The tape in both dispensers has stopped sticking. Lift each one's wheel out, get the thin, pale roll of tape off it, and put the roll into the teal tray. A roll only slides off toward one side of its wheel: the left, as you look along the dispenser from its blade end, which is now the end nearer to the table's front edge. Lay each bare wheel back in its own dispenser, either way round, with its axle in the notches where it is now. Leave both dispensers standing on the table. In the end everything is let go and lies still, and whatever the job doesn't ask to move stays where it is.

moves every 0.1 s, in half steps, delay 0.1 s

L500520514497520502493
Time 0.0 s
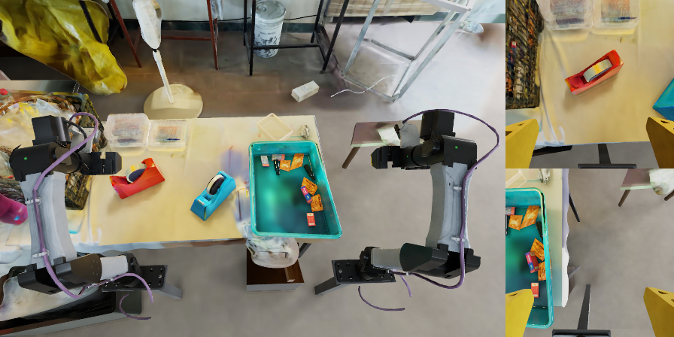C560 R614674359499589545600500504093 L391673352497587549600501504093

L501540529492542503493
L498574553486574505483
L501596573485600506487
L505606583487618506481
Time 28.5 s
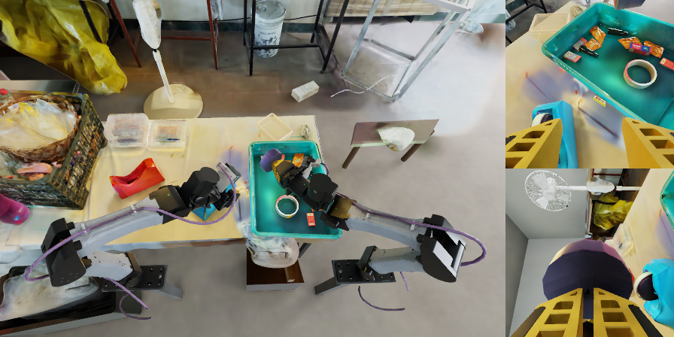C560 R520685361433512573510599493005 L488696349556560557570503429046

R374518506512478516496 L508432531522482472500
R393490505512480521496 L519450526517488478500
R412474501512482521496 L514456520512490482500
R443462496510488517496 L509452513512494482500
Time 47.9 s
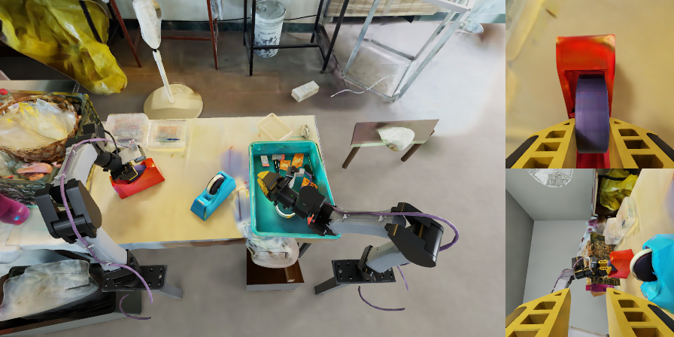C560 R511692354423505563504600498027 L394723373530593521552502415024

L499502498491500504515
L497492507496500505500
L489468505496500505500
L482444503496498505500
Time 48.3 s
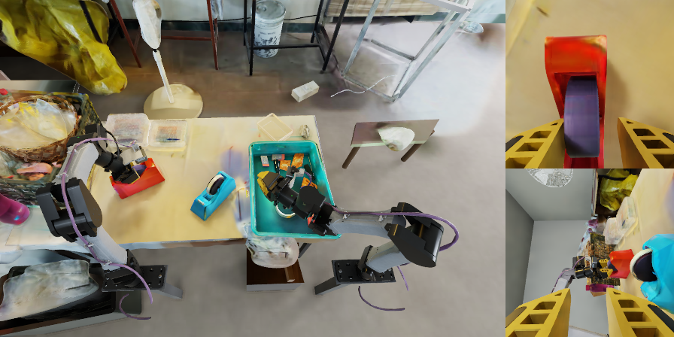C560 R511692354423505563504600498027 L395723372531593517551499414041

L509418496497494507506
L537406483496490505506
L593430468493484505500
L635444465496476505500
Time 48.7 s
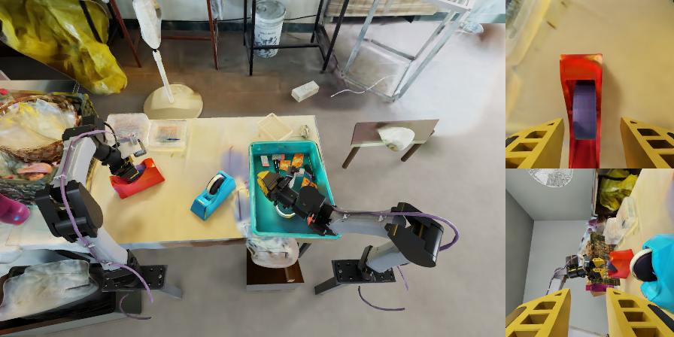C560 R511692354423505563504600498027 L401712372530594517553498415046

L658464466498470504500
L657484472498462504500
L647492489501456504500
L644490503506452505500
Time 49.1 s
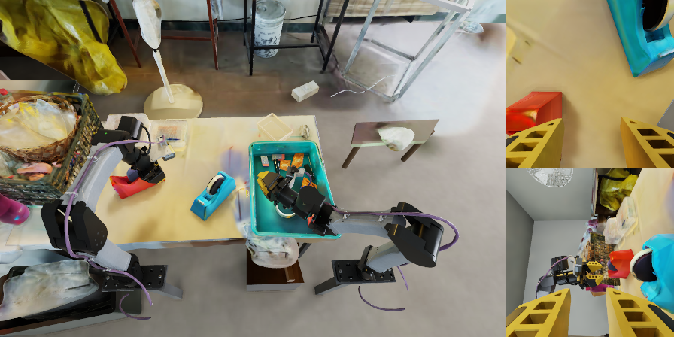C560 R511692354423505563504600498027 L428707363529595514556495417046

L646486509511450505500
L650482511512448503500
L638492525514450502500
L630506538516452501500
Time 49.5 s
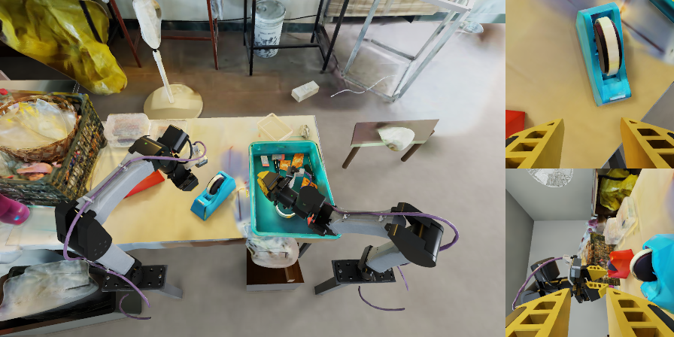C560 R511692354423505563504600498027 L454707356524596515566495425046

L581532548514460502500
L543542553514470502500
L516524553514478500500
L505516548514484500500
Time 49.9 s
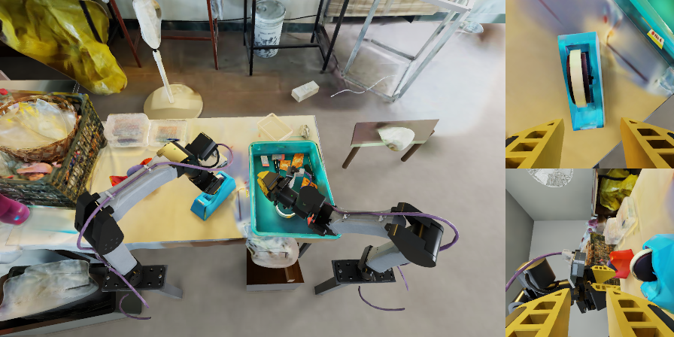C560 R511692354423505563504600498027 L468710356521596518575496434046

L503512542513488501500
L501512539512492503500
L501512536512494503500
L501512536511494505500
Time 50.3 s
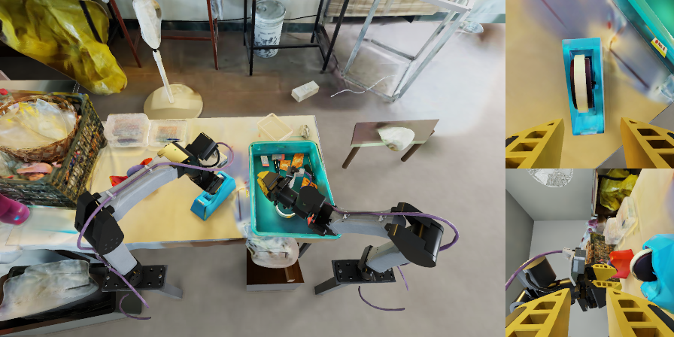C560 R511692354423505563504600498027 L468711357521595521577496437046

L499510530510494503500
L499508523506496501500
L498500514
L499498506
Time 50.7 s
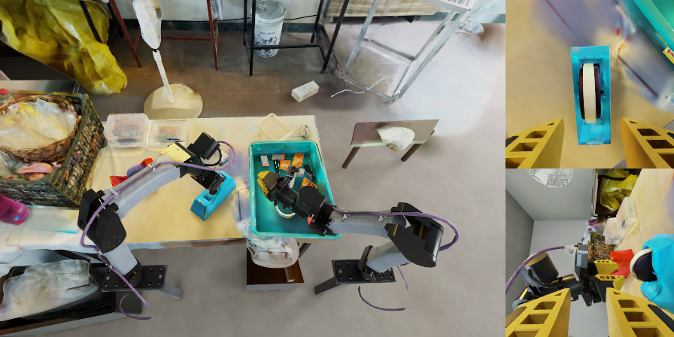C560 R511692354423505563504600498027 L469712361520595525579500439046

hold
hold
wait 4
L503516498
L504532499
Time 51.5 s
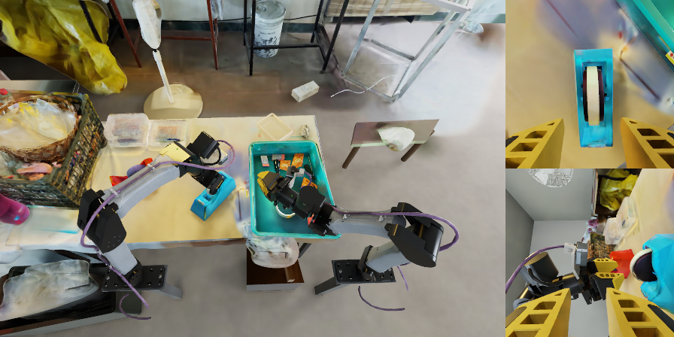C560 R511692354423505563504600498027 L468713362520595526579500439046

L507550503500498500500
L512558506
L514554510503496498495
L514544512503496498495
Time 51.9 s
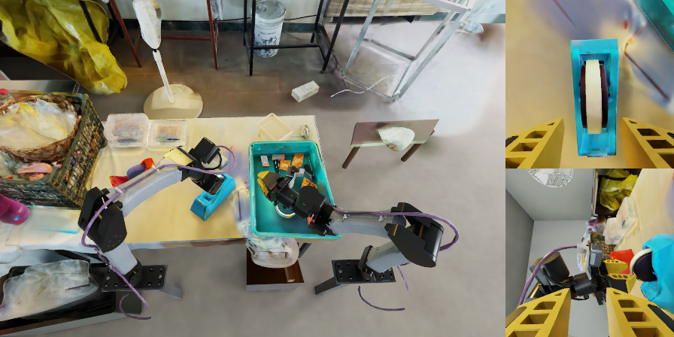C560 R511692354423505563504600498027 L468722361518596523580500440045

L514522512505498497500
L514506512505500497500
L511500509
L508500504
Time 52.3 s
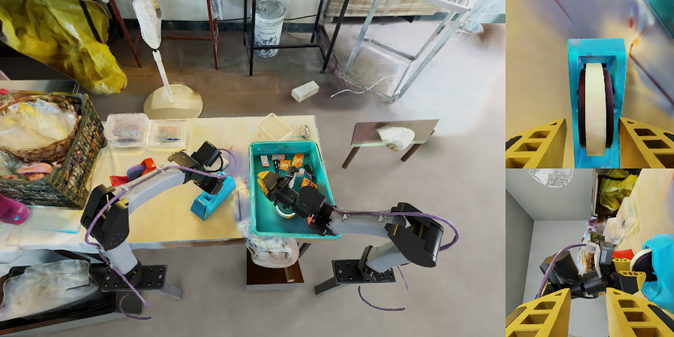C560 R511692354423505563504600498027 L468725362519595525581500441042

L507500503
L507502503
L506502501
L506500501
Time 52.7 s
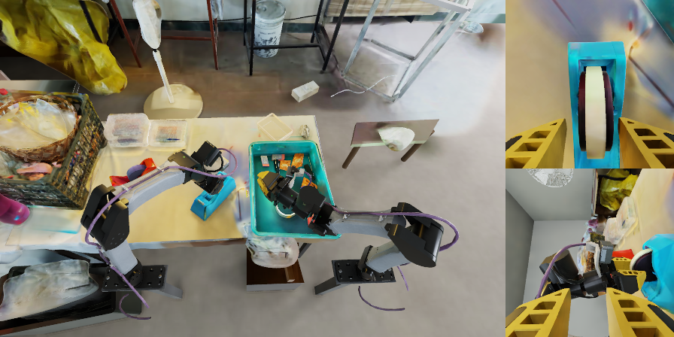C560 R511692354423505563504600498027 L469725362519595525581500441042

L504498499
L503496500
L501496502
hold
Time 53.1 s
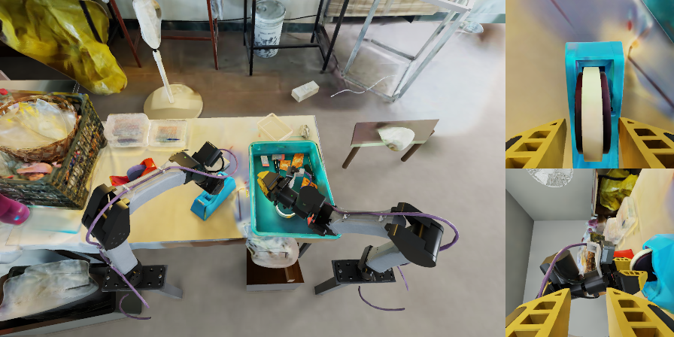C560 R511692354423505563504600498027 L469726362519595525580500440042

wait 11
L501498502502500499467
L501498502502500499467
L501498502502500499484
L500498503502498499488
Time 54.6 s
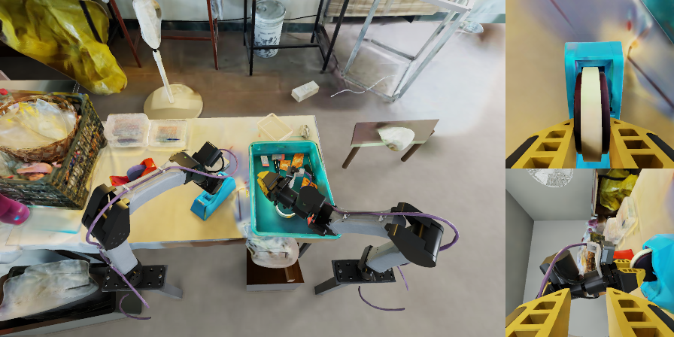C560 R511692354423505563504600498027 L469726362519595525580500440022

L501498502502500499488
L501498502502500499488
L501472502
L501444502
L501406502
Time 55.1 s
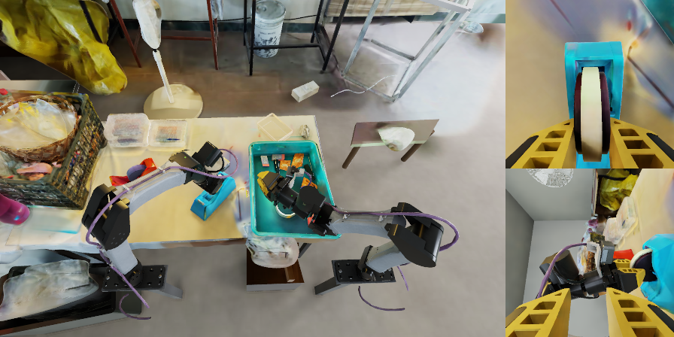C560 R511692354423505563504600498027 L469724362519595525580500440022

L500380500
L516378498521500485490
L527388490536502472490
R482500513 L543412484555506456490
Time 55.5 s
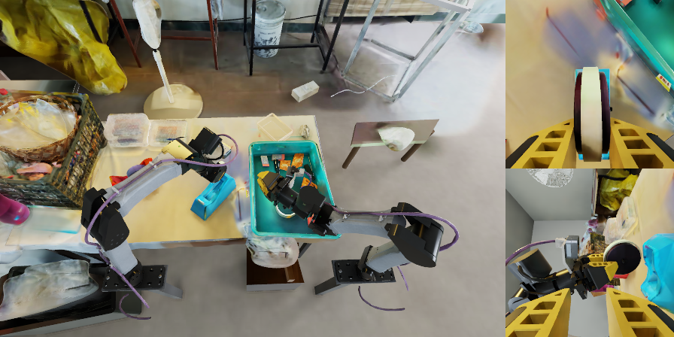C560 R511692354423505563504600498027 L473708366524591533580500441022

R464500526 L564410496575508439490
R451500535 L586410507583506434490
R445498539 L606400515587506428490
R462498529 L600406510567502442490
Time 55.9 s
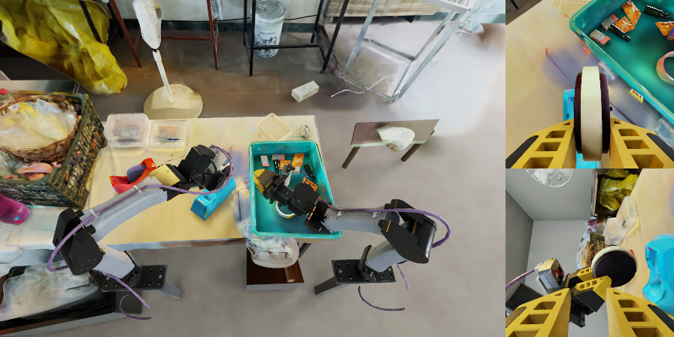C560 R507692356423505563505600498027 L481702361544572554577501436022

R478498521 L579414500547500456490
R489502513 L545420505531496468490
R491502511 L520442508519494479490
R491502511 L503462508512494486490
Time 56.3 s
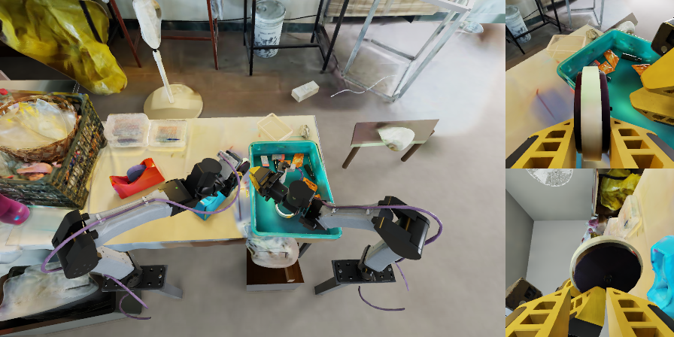C560 R504692358423504563504600498027 L493695361556551566576501435022

R493502510 L501472504509496489490
R495502506 L501474502507498490490
R497502502 L502476499506500491490
L500480497505500494490
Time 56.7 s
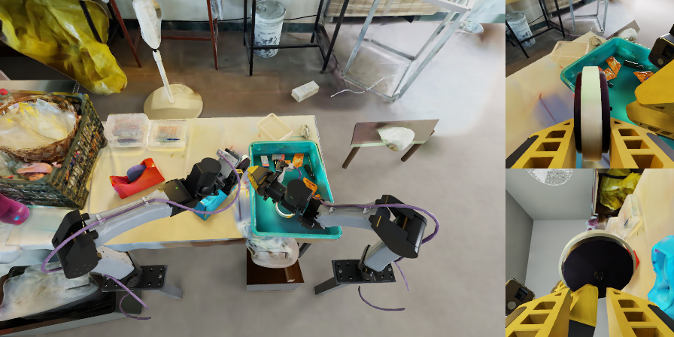C560 R502692358423505563504600498027 L493693362556548568577501436022

L499486496504500495490
L498488497
L498492497
hold
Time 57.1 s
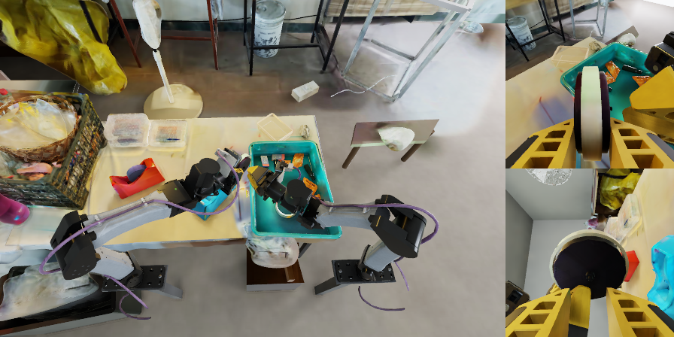C560 R502693358422505563504600498027 L493691362557545569577500436022

hold
L500504500
L500504500
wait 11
R487498509 L496502498
R476496517 L494504495
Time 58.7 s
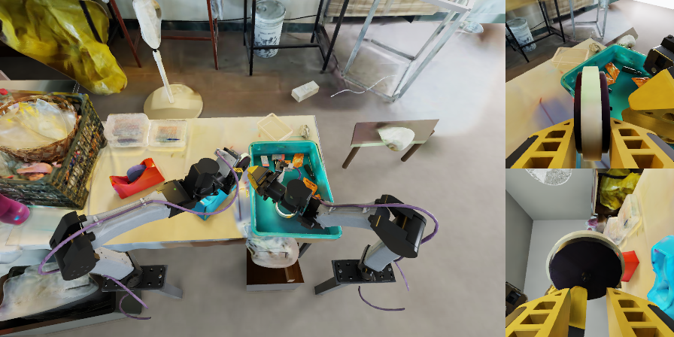C560 R502693359423505563504600498027 L493691362557544569577500436022

R467496523 L494504495
R467498523 L494500495
R479504512 L495494496
R489506505 L501494492
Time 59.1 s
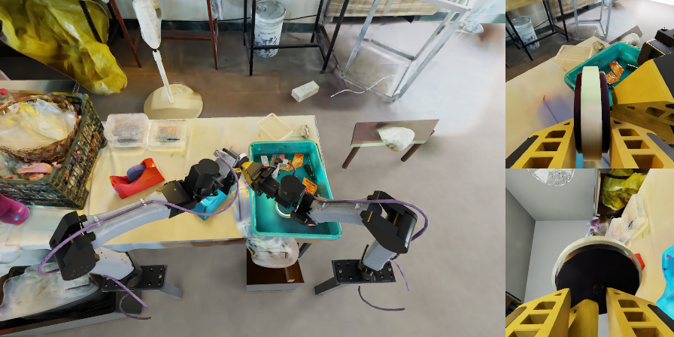C560 R497691362423503564503600499027 L491692363554545571579502439022

R494508499 L508496487498510497490
R496510498 L510496486498510497490
R497508500 L510496486498510497490
R497510500 L511496487498510497490
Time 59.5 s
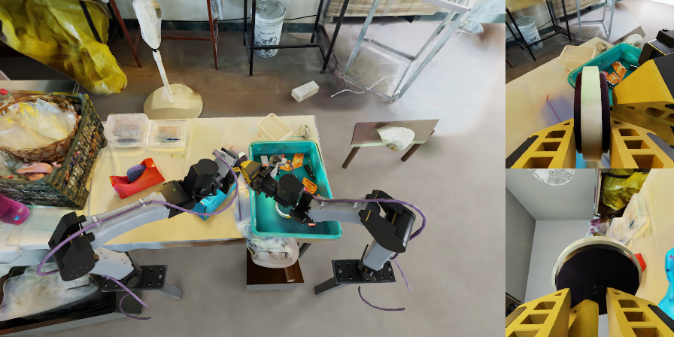C560 R497691362422503563503600499027 L491692363553545572580502440022

R498508501 L510496490498508497490
R498510501 L512498489499508498490
R498510501 L512498489499508498490
R498508501 L512496489499508498490
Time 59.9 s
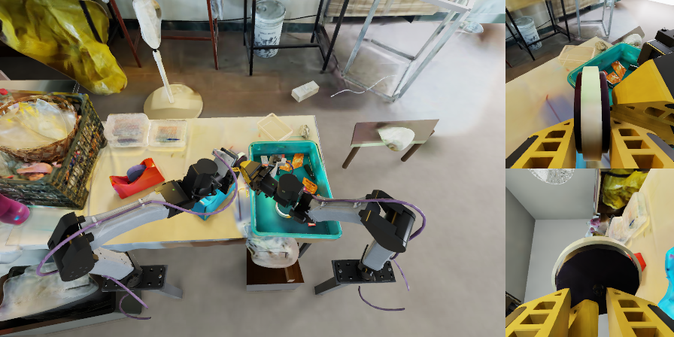C560 R496691362422503563503600499027 L490692363553545571579502439022

R500508500 L510496490499506498490
R500506500 L511494492500506497490
R500506500 L511494492500506497490
R500504500 L511494492500506497490
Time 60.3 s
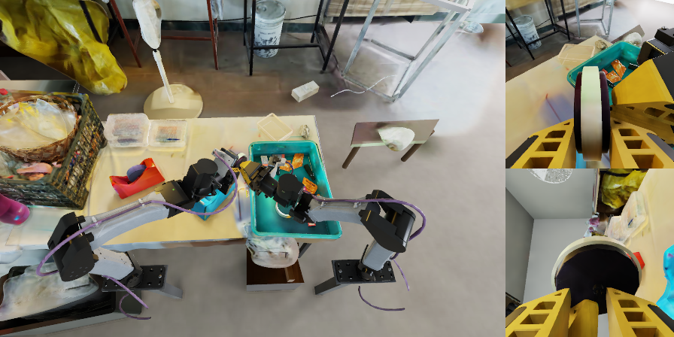C560 R496691362422504562504600498027 L490692363553546571579502439022

R495514503 L511494492500506497490
R493522507 L511494492500506497490
R493522507 L511494492500506497490
R496518505 L516488491502508496490
R501510504500504500473 L519482489503508493490
R502504503501504502473 L520480490504508492490
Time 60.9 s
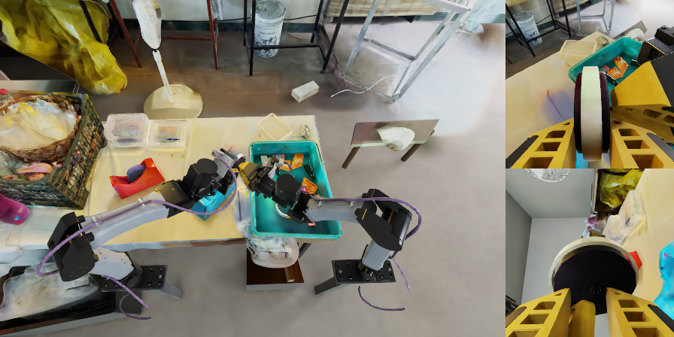C560 R495695363421506562506600497011 L489693363552547571580503440022

R502496503502504503489 L522484489503508493490
R502496503 L523486491504508495490
R503496505502504503495 L523486491504508495490
R502496503502504503495 L523486491504508495490
R502496503 L523486491504508495490
R502496503 L523486491504508495490
R502496503 L525486490504508495490
R502496503 L523486491504508495490
R503496505 L525486490504508495490
R502496503 L523486491504508495490
R502496503 L523486491504508495490
R503496505 L523486491504508495490
R502496503502504503523 L523486491504508495490
R502496503502504503523 L523486491504508495490
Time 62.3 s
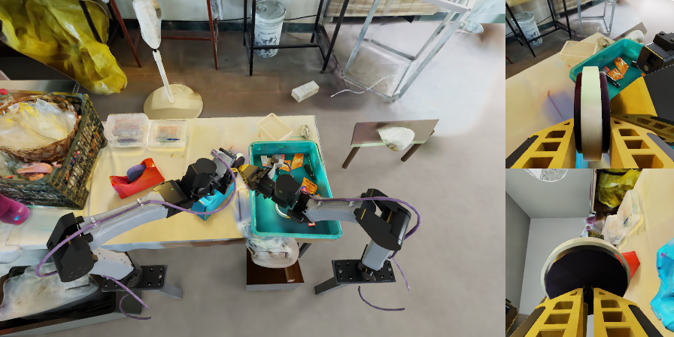C560 R495695363422506562506600497010 L489693363552547571580502440022

R504494502502504503517 L525488490504510495490
R504486502503502505500 L525494490502510496490
R504486502503502505500 L525494490502510496490
R504486502505504507500 L525494490502510496490
R504486502505504507500 L525494490502510496490
R504486502503502505500 L525494490502510496490
R504486502505504507500 L526494489502510496490
R504486502505502507500 L525494490502510496490
R504486502503502505500 L525494490502510496490
R504486502503502505500 L525494490502510496490
R504486502505504507500 L525494490502510496490
R504486502505504507500 L526494489502510496490
R494474509503502505500 L523494488502510496490
R486464515503502505500 L523494488502510496490
R486464515505504507500 L523494488502510496490
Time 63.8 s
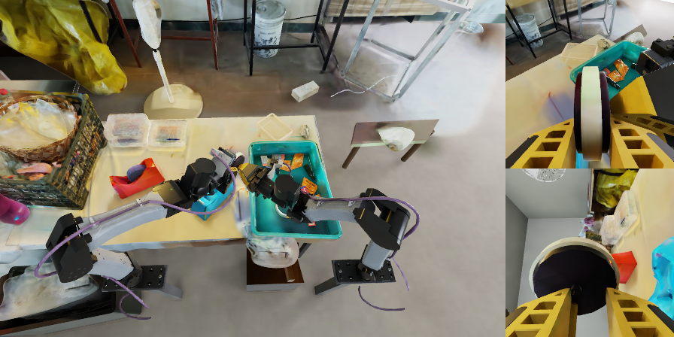C560 R495696363422508562507600496027 L488692363552546572581502441022

R489468513505502507500 L526496484500512497490
R496472508506502508500 L533502481500514497490
R497474507505502507500 L535502480500514497490
R497474507506502508500 L535504480499514498490
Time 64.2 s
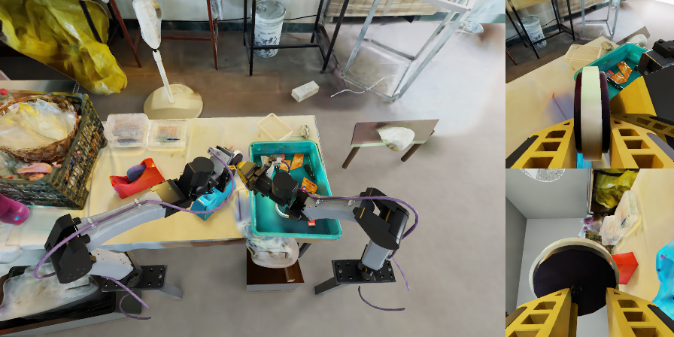C560 R493695364422508562508600496027 L487691364551545573582502442022

R497474507506502508500 L535504480499514498490
R497474507506502508500 L535504480499514498490
R496474505506502508500 L535504480500514497490
R491464509506502508500 L535504480500514497490
R488454514506502508500 L535504480499514498490
R487454512506502508500 L535504480499516498490
R490454510505502511500 L540504477498518497490
R495456506506502513500 L542506473498520497490
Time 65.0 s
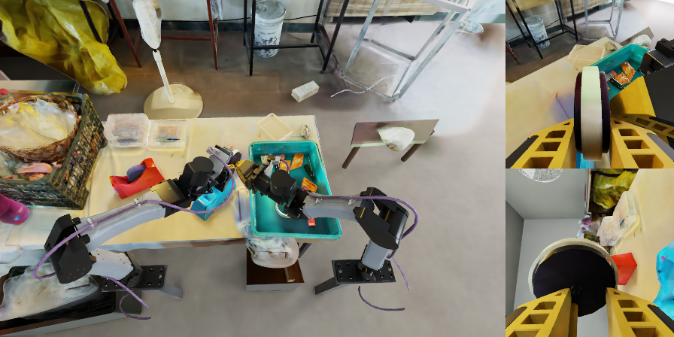C560 R492695365422511562509599495027 L486690365549545575583503444022

R495456506506502513500 L544506471498520497490
R495456506506502513500 L544506471498520497490
R496456505506502513500 L544506471498520497490
R496456505508502514500 L544506471498520497490
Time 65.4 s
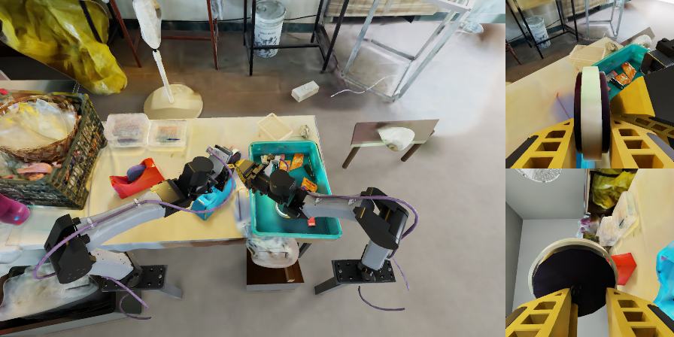C560 R492694365422511562510599495027 L486690365549545575583503445022

R496456505508502514500 L544506471498520497490
R490446507508502514500 L544506471498520497490
R484436512508502514500 L542506470498520497490
R487438512508502514500 L542506470498520497490
R489440508509502516500 L547508469497522495490
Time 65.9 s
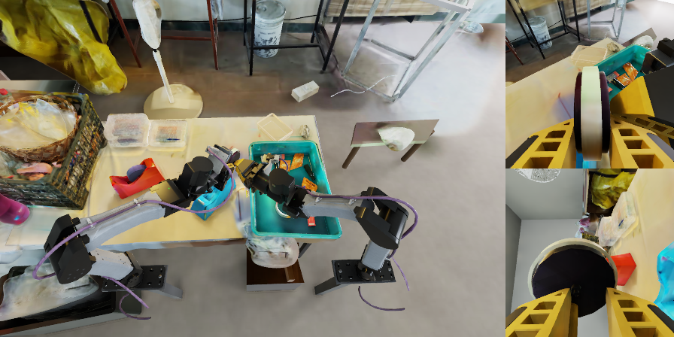C560 R491693366423512562511599494027 L485689366547543577584503446022

R492446506509500516500 L552514466495526496490
R495448506509500516500 L552516466493526497490
R493448505509500516500 L553516464493526497490
R493448505509500516500 L553516464493526497490
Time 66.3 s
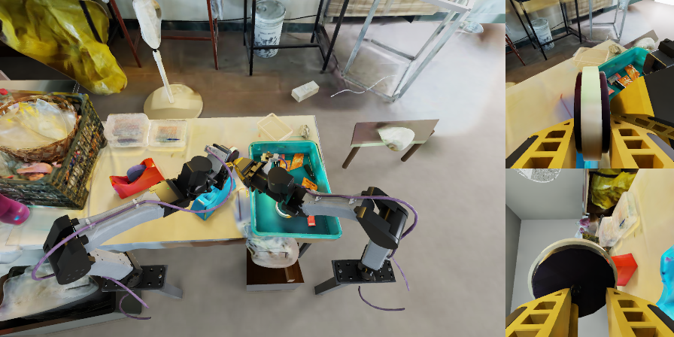C560 R491693366423512562511599494027 L484689366547543577584503447022

R495448506509502516500 L553516464493526497490
R493448505509500516500 L553516464493526497490
R489438508509500516500 L552516463493526497490
R482428513509500516500 L551516461493526497490
R484428512509500516500 L552516463493526497490
R487432509510500517500 L555518461493528497490
R490436507511500519500 L560522457492530499490
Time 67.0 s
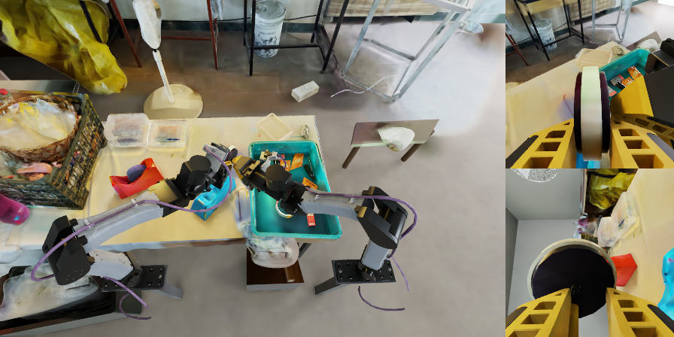C560 R490692367423515562513599493027 L483688367545542578586504448022

R492436506512500521500 L560524457492530499490
R492438506512500521500 L560524457492530499490
R492438506512500521500 L560524457492530499490
R492436506512500521500 L560524457492530499490
R492438506512500521500 L560524457492530499490
R487428509512500521500 L560524457492530499490
R482418513512500521500 L560524457492530499490
R482418513512500521500 L562524456492530499490
R487420509512500521500 L565524454490534497490
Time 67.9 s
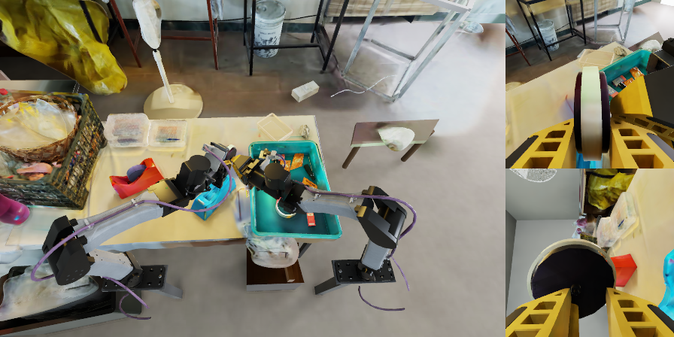C560 R489692367423516562514599492027 L482688367544542580587504450022

R490422507513500522473 L567528450489536498490
R492424506513500522473 L569530448489536498490
R493436505512500521491 L570524450490536497490
R495438503512500521495 L572524449489536498490
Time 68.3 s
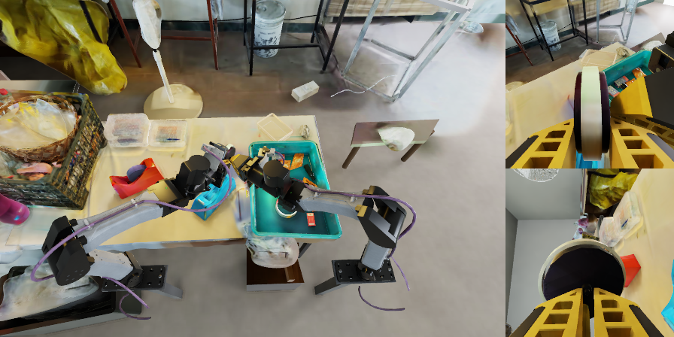C560 R488689368423515562513599493006 L482688368543542580587505451022

R495438503512500521495 L572526449489536498490
R495440503512500521495 L572526449489536498490
R495438503512500521495 L572524449489536498490
R495438503512500521495 L572524449489536498490
R495440503512500521495 L572526449489536498490
R495440503512500521495 L572526449489536498490
R495438503512500521495 L572524449489536498490
R495438503512500521495 L572524449489536498490
R495438503512500521495 L572524449489536498490
R495438503512500521495 L572526449489536498490
R495440503511500519523 L572526449489536498490
R495440503512500521523 L572526449489536498490
R495438503512500521517 L572526449489536498490
R493428505515500524500 L570530447487538499490
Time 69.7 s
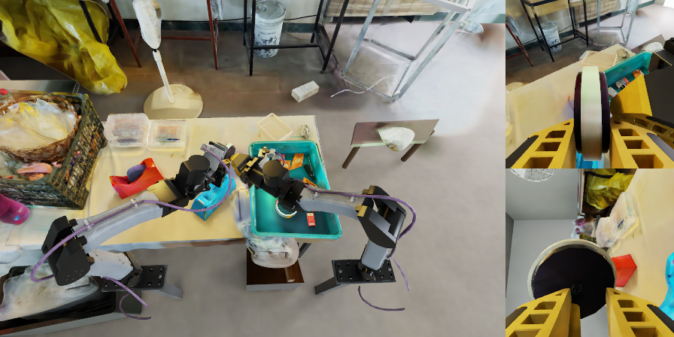C560 R488691368423517562515598491027 L482687368543541581587504451022

R493426505515500524500 L570530447487538499490
R493426505515500524500 L570530447487538499490
R493426505515500524500 L570530447487538499490
R493426505515500524500 L570530447487538499490
R492426503515500524500 L570530447487538499490
R493426505515500524500 L570530447487538499490
R493426505515500524500 L570530447487538499490
R492426503515500524500 L570530447487538499490
R492426503515500524500 L570530447487538499490
R493426505515500524500 L570530447487538499490
R483418510515500524500 L569530446487538499490
R471408518515500524500 L568530444487538499490
R473408517515500524500 L568530444487538499490
R479412512516500526500 L575532439487540499490
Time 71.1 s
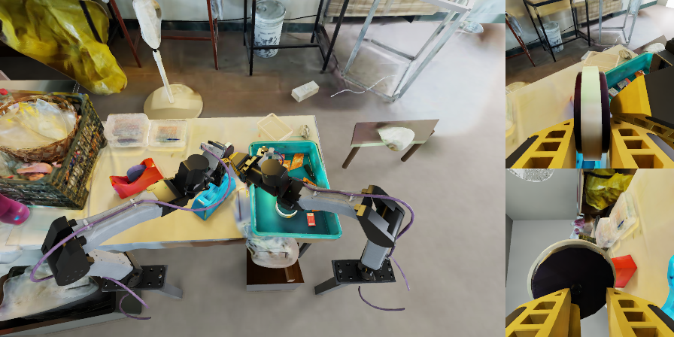C560 R487690369424518562516598491027 L480686369541540582588505453022

R487418506516500526500 L583538434486544500490
R489420505516500526500 L583540434484546499490
R489418505516500526500 L584538435484546499490
R489420505516500526500 L586540434484546499490
R489420505516500526500 L586540434484546499490
R489420505516500526500 L584540432486546500490
R485410510516500526500 L583540434486546500490
R479400515516500526500 L584538435484546499490
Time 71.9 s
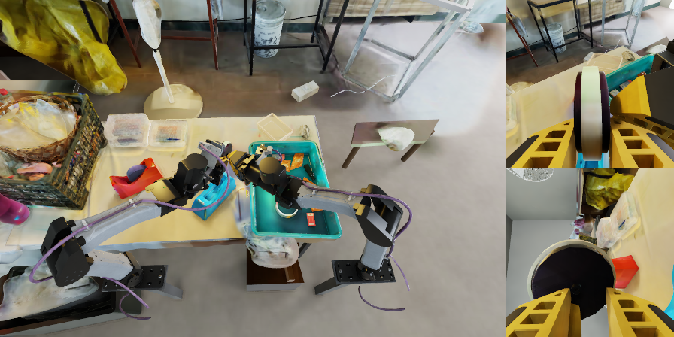C560 R486690370424518562516598491027 L479686369540539583589505455022

R480402514517500527500 L586540434484546499490
R484404512517500527500 L589542432484548499490
R489408508518500529473 L594544428483550500490
R489408508518500529473 L594546428483550500490
